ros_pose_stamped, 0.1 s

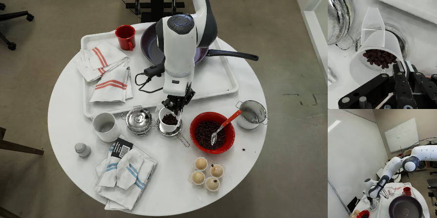R 833 70 75, 24 3 -97, -50 86 -10, 6. Camera 1179 8 769, -46 1 -89, 1 100 1
pose: {position: {x: 0.8334, y: 0.0704, z: 0.0754}, orientation: {x: -0.263, y: 0.957, z: -0.017, w: 0.120}}
gripper: {position: 0.0055}

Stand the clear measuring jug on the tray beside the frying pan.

pose: {position: {x: 0.8308, y: 0.0700, z: 0.1150}, orientation: {x: -0.263, y: 0.958, z: -0.016, w: 0.117}}
gripper: {position: 0.0000}
